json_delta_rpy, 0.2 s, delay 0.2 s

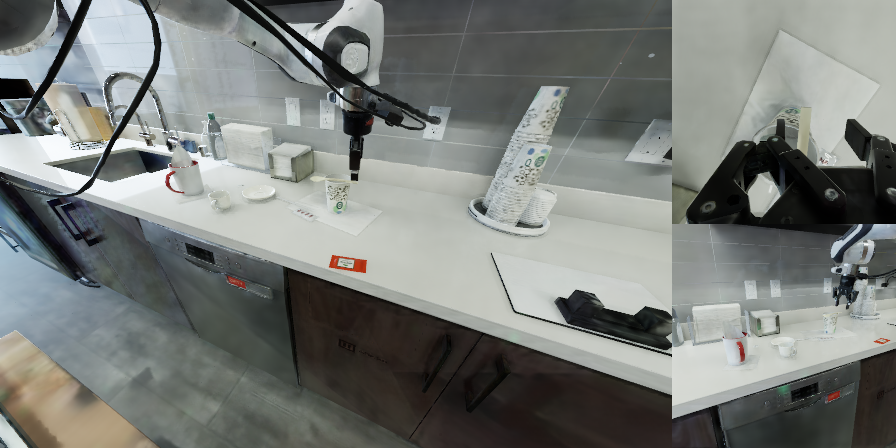R 747 -268 154, 18 1 -98, -94 -28 -17, 62. Camera 162 -456 359, 78 32 -53, 40 -91 4

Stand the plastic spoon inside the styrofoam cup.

{"arm": {"position": {"x": 0.0, "y": 0.1, "z": 0.3}, "rotation": {"roll": 0.0, "pitch": 0.2, "yaw": 0.0}, "grip": 0.71}}
